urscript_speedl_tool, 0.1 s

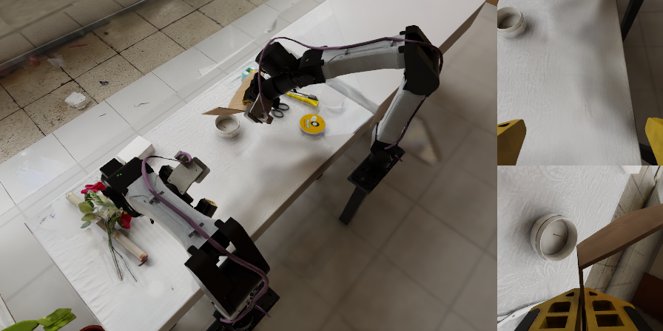R -6 751 704, -67 73 18, -72 -69 12, 2. L -125 713 382, 50 71 50, 72 -1 -70, 94. Camera 915, 0 84 54, 100 0 0

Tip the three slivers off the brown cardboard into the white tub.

speedl(in_tool([-0.003, 0.013, -0.009, -0.03, 0.01, 0.01]), a=5) # right
rq_move(255) # right
speedl(in_tool([0.000, 0.000, 0.000, 0.00, 0.00, 0.00]), a=5) # left
rq_move(0) # left
